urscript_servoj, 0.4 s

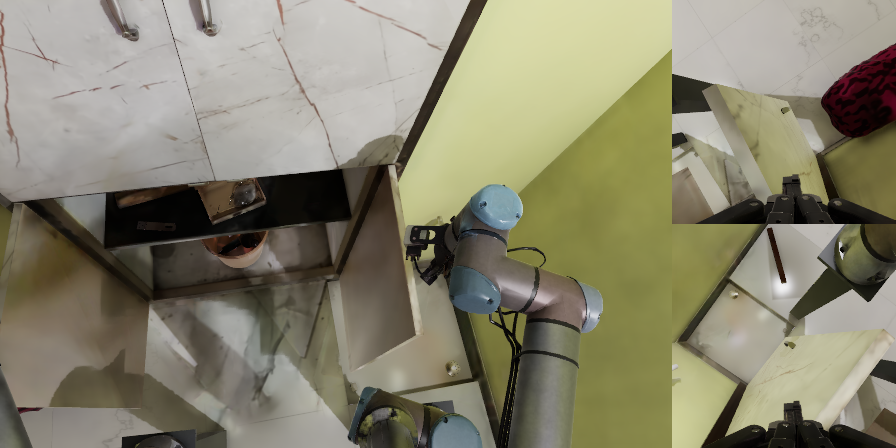R joints 66 -112 114 -87 -88 -62, 340 -304 1051, -6 6 -100, -63 77 9, 0. L joints 119 -102 107 -92 -94 59, 282 598 1052, -2 -9 -100, 49 87 -9, 0. Camera 102 25 1999, 35 -13 -93, -10 -99 10
servoj([1.1576, -1.9566, 1.9969, -1.5202, -1.5425, -1.0894]) # right
rq_move(255) # right
servoj([2.0822, -1.7722, 1.8752, -1.6081, -1.6324, 1.0307]) # left
rq_move(255) # left

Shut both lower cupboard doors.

servoj([1.1581, -1.9523, 2.0399, -1.5646, -1.5424, -1.0865]) # right
servoj([2.0843, -1.7634, 1.9100, -1.6524, -1.6322, 1.0330]) # left
rq_move(254) # left
